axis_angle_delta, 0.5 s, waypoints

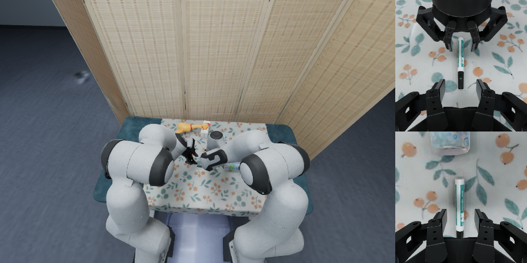R 450 -49 61, -1 1 -100, -100 4 1, 42. L 455 56 107, -2 -56 -83, -100 3 1, 48. Camera -90 28 1098, 62 2 -79, 6 -100 2

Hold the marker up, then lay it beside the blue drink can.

right position: 0.2 0.0 -0.4; rotation: -0.78 -0.53 -0.34 0.7; gripper: 4.2
left position: 0.0 -0.4 -0.3; rotation: -1.00 0.08 0.00 1.0; gripper: 4.8
